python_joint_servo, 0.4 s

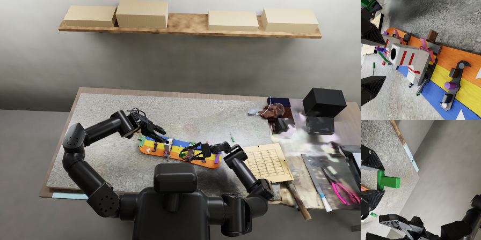R joints 156 -140 -140 -86 -26 -36 70, 349 -30 160, -18 97 -16, 87 24 44, 32. L joints -101 52 -110 -99 -110 -29 41, 461 88 158, -2 -69 -72, 97 16 -18, 52. Camera -151 -37 1344, 53 2 -85, 5 -100 0
right.servo_j([2.730, -2.435, -2.451, -1.494, -0.446, -0.623, 1.220])
right.gripper.move(0.032)
left.servo_j([-1.769, 0.901, -1.925, -1.728, -1.924, -0.512, 0.722])
left.gripper.move(0.052)

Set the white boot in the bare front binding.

right.gripper.move(0.000)
left.servo_j([-1.816, 0.865, -1.857, -1.791, -1.597, -0.787, 0.319])
left.gripper.move(0.054)
